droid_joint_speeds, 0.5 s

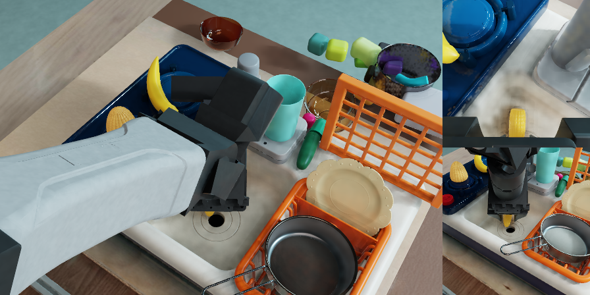R joints 2 76 39 -23 -19 -28, 270 43 -8, 45 34 -83, 58 -82 -2, 30. Camera 17 -154 552, 48 34 -81, 58 -81 0

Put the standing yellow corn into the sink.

[0.20, -0.20, 0.65, -0.88, 0.32, 0.51, 0.58]
